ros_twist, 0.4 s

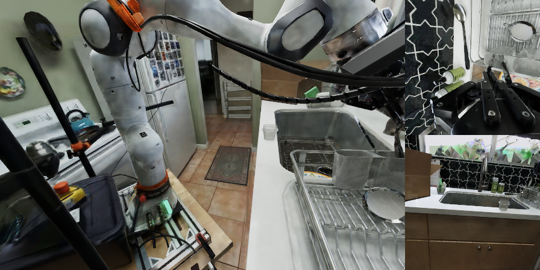R 515 450 250, 44 38 -81, -61 -54 -58, 8. Camera 572 -78 410, -77 46 -44, 56 82 -13

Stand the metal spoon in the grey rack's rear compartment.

twist: {linear: {x: 0.002, y: -0.007, z: -0.061}, angular: {x: 0.03, y: -0.04, z: 0.01}}
gripper: {position: 0.000}
